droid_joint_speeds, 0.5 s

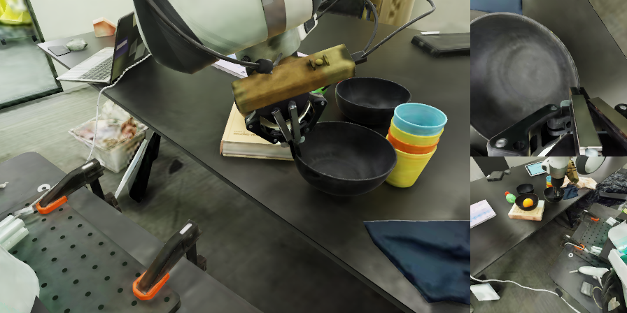R joints 12 22 -29 -146 -63 181 4, 451 -96 94, 20 -20 -96, -68 68 -28, 4. Camera 54 -310 410, 61 53 -60, 64 -77 -3

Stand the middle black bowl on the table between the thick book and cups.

[0.06, 0.13, -0.07, 0.06, 0.01, 0.09, 0.04, 1.00]
